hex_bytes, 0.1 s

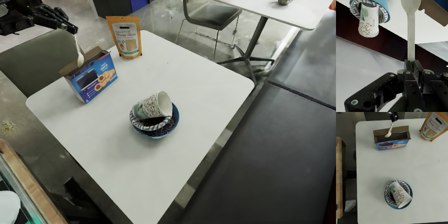R -316 288 526, 85 49 -20, 7 27 96, 9. Camera 568, 0 83 56, 100 1 0

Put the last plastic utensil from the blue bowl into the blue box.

87E802836800800800FFA
